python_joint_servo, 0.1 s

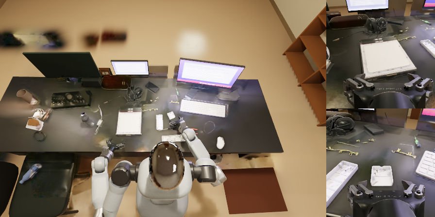R joints -69 64 5 106 25 -37 6, 521 -110 30, 76 31 -57, 38 -92 0, 86. L joints 129 -72 -74 -135 -28 32 31, 295 348 140, 78 -20 -60, -24 -97 2, 102. Camera -92 27 1413, 46 -3 -89, -2 -100 2
right.servo_j([-1.196, 1.115, 0.081, 1.856, 0.435, -0.654, 0.106])
right.gripper.move(0.086)
left.servo_j([2.250, -1.258, -1.298, -2.364, -0.497, 0.554, 0.536])
left.gripper.move(0.102)

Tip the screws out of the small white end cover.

right.servo_j([-1.155, 1.141, 0.052, 1.789, 0.423, -0.626, 0.093])
right.gripper.move(0.079)
left.servo_j([2.275, -1.234, -1.294, -2.364, -0.534, 0.536, 0.499])
